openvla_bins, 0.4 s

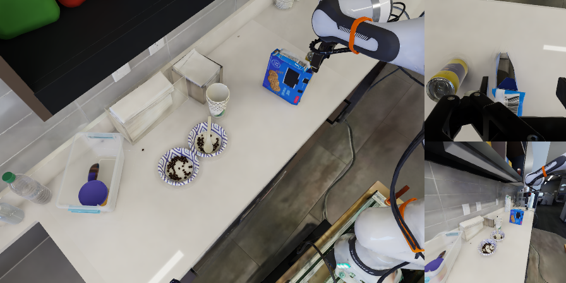R 365 -263 1003, 4 48 88, -62 70 -35, 74. Camera 1043, -1 -45 -89

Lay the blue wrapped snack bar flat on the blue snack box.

128 128 128 128 128 128 214
